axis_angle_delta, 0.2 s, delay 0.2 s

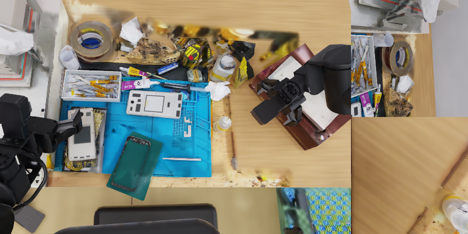R 401 -349 47, -1 2 -100, 81 58 0, 107. L 361 214 198, 81 -14 -56, -16 -99 2, 107. Camera 148 -24 852, 27 -5 -96, -2 -100 5

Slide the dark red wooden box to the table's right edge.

right position: 1.9 -1.9 0.1; rotation: -0.23 -0.10 -0.97 5.1
